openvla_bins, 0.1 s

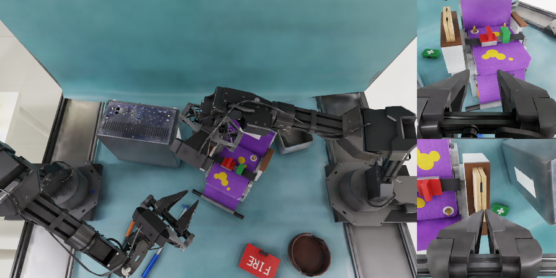R -6 -3 677, -15 33 93, -87 -49 4, 0. L -49 157 665, 64 -58 51, 75 60 -28, 34. Camera 860, 0 -42 -91

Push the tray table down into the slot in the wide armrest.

128 128 129 128 128 128 0 129 129 127 129 127 128 122
